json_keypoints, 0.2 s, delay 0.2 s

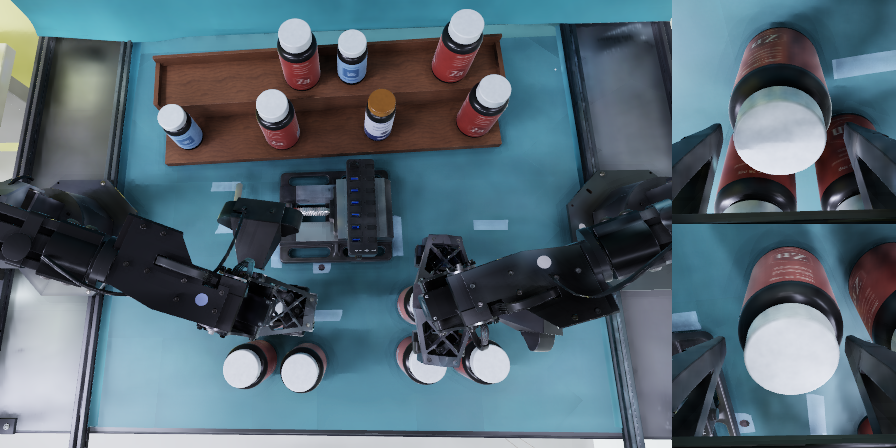R -118 -110 112, 0 -2 -100, -100 10 0, 65. L -122 119 113, 1 1 -100, -14 -99 -1, 66. Camera -133 4 676, 22 3 -97, -1 -100 -3
{"right": {"points": [-117.8, -108.1, 231.7, -75.0, -114.0, 111.9, -160.0, -105.8, 111.6]}, "left": {"points": [-123.6, 117.2, 233.1, -128.7, 76.5, 112.5, -116.3, 161.2, 113.7]}}

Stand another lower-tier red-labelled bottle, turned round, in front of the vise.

{"right": {"points": [-117.7, -107.8, 254.5, -74.6, -114.6, 134.7, -160.2, -103.8, 134.4]}, "left": {"points": [-123.1, 117.1, 249.3, -129.4, 76.7, 128.6, -114.7, 161.2, 130.0]}}
